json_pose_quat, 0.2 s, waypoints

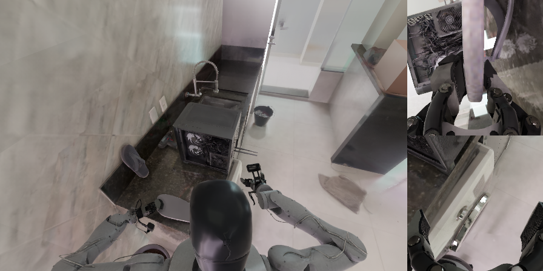R 461 -249 177, 82 11 -56, 13 -99 0, 120. L 368 298 73, 44 -88 -18, 8 24 -97, 17. Camera -79 19 1103, 70 0 -71, -4 -100 -4
{"right": {"position": [0.461, -0.249, 0.177], "rotation": [0.032, -0.880, -0.055, -0.470], "gripper": 0.120}, "left": {"position": [0.368, 0.298, 0.073], "rotation": [0.204, -0.107, 0.762, -0.605], "gripper": 0.017}}

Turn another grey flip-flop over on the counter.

{"right": {"gripper": 0.121}, "left": {"position": [0.368, 0.298, 0.079], "gripper": 0.000}}
